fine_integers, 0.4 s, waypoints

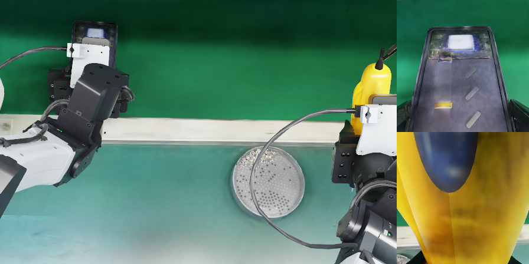R 261 -343 194, 83 -20 -52, -8 -97 23, 39. L 410 62 58, 84 -2 -55, -4 -100 -1, 80. Camera -6 12 865, 35 -15 -92, -4 -99 15
26108,-34297,19444,25415,551,13868,3905,40997,6151,5825,27568,-581,14943,7955

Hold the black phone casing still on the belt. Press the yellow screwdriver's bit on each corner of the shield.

25253,-29789,21374,25368,-142,15742,0,36075,4738,6005,25133,-5885,13828,3805
